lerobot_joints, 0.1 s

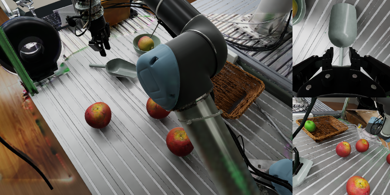R joints -1 -39 26 -69 -95 146, 757 73 120, -14 -10 -99, -56 83 0, 41. Camera 121 391 712, 46 -39 -80, -64 -77 1
{"j1.pos": -0.6, "j2.pos": -39.0, "j3.pos": 25.9, "j4.pos": -68.7, "j5.pos": -95.4, "j6.pos": 146.5, "grip.pos": 47}

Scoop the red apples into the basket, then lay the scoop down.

{"j1.pos": 0.8, "j2.pos": -31.9, "j3.pos": 17.6, "j4.pos": -66.9, "j5.pos": -95.2, "j6.pos": 150.1, "grip.pos": 45}
